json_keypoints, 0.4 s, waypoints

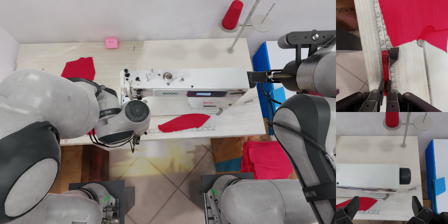R 349 -332 399, 47 2 -88, 2 -100 -1, 89. L 279 95 25, 5 10 -99, 99 -16 3, 9. Camera 79 2 926, 31 -5 -95, -6 -100 4
{"right": {"points": [292.3, -333.6, 504.5, 347.9, -277.2, 399.2, 349.9, -386.0, 398.2]}, "left": {"points": [273.8, 83.4, 144.0, 293.7, 92.9, 25.1, 265.2, 97.6, 24.3]}}

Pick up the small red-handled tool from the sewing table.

{"right": {"points": [292.3, -333.6, 504.5, 347.9, -277.2, 399.3, 349.9, -386.0, 398.3]}, "left": {"points": [274.2, 75.8, 136.7, 290.1, 84.1, 17.6, 270.3, 87.0, 16.8]}}
